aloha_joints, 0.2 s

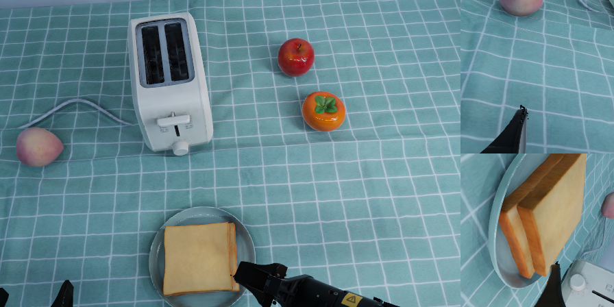R joints 56 65 -18 -8 -9 -94, 160 -41 121, 46 71 -53, 14 53 84, 59. L joints -6 1 1 -1 28 -15, 165 278 100, 90 -9 -43, 0 -98 21, 100. Camera 91 -1 682, 43 -3 -90, -8 -100 0
[-0.106, 0.013, 0.011, -0.011, 0.497, -0.263, 1.00, 0.984, 1.134, -0.319, -0.135, -0.165, -1.640, 0.59]

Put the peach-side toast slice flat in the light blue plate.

[-0.106, 0.013, 0.011, -0.011, 0.497, -0.263, 1.00, 0.982, 1.129, -0.330, -0.129, -0.156, -1.644, 0.60]
